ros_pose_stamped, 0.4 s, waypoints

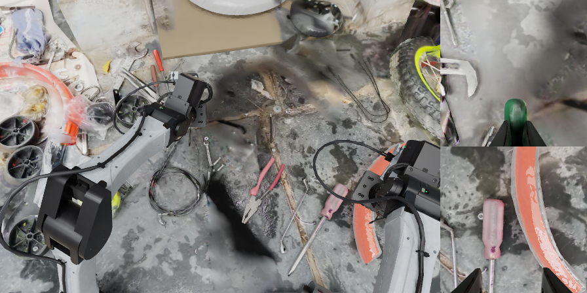R 233 -386 172, 28 -18 -94, -54 -84 -1, 42. L 494 29 107, 61 -6 -79, -4 -100 5, 11. Camera 51 -50 859, 40 0 -91, -1 -100 0
right_pose: {position: {x: 0.2330, y: -0.3856, z: 0.1723}, orientation: {x: 0.945, y: -0.280, z: 0.164, w: 0.046}}
right_gripper: {position: 0.0419}
left_pose: {position: {x: 0.4941, y: 0.0285, z: 0.1072}, orientation: {x: 0.946, y: -0.010, z: 0.321, w: 0.030}}
left_gripper: {position: 0.0110}

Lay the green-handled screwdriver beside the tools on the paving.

right_pose: {position: {x: 0.2331, y: -0.3855, z: 0.1722}, orientation: {x: 0.945, y: -0.281, z: 0.164, w: 0.046}}
right_gripper: {position: 0.0429}
left_pose: {position: {x: 0.3780, y: -0.0910, z: 0.0964}, orientation: {x: 0.938, y: -0.143, z: 0.309, w: 0.061}}
left_gripper: {position: 0.0000}
